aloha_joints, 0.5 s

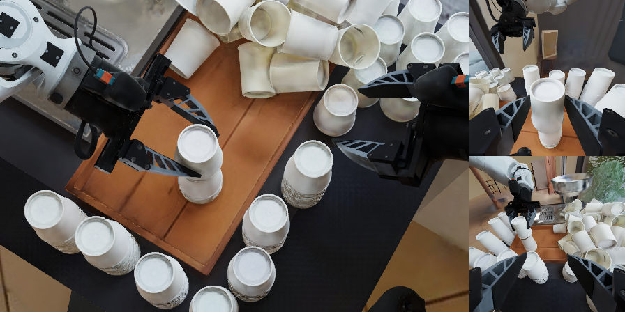R joints -29 -31 17 -98 57 24 42, 429 -60 188, 12 81 -57, 96 -25 -15, 70. L joints 14 -35 16 -75 -61 -25 -70, 371 116 143, -24 -88 -41, -96 27 -2, 49. Camera 143 28 959, 27 5 -96, 19 -98 0
[0.246, -0.619, 0.286, -1.312, -1.060, -0.437, -1.218, 0.62, -0.502, -0.533, 0.289, -1.713, 0.995, 0.424, 0.737, 0.88]

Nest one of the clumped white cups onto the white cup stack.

[0.266, -0.614, 0.288, -1.304, -1.084, -0.447, -1.231, 0.59, -0.502, -0.533, 0.289, -1.713, 0.995, 0.424, 0.737, 0.89]
